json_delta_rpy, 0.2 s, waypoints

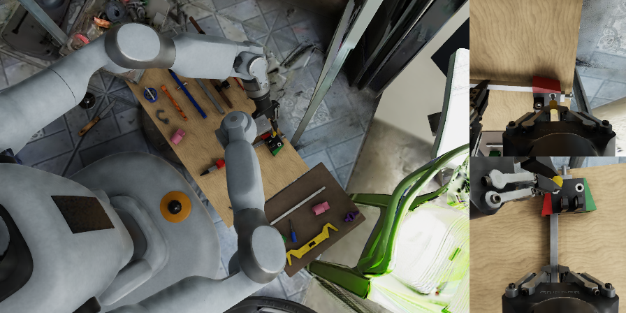R 469 30 178, 6 -1 -100, -12 -99 1, 12. L 586 17 218, -1 -57 -82, 100 -2 0, 12. Camera 279 -181 1424, 13 17 -98, 81 -58 0

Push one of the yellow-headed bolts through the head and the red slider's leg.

{"right": {"position": {"x": 9.5, "y": -1.1, "z": -0.2}, "rotation": {"roll": 0.0, "pitch": 0.5, "yaw": 0.5}, "grip": 0.00}, "left": {"position": {"x": 0.2, "y": -0.2, "z": 0.8}, "grip": 0.00}}
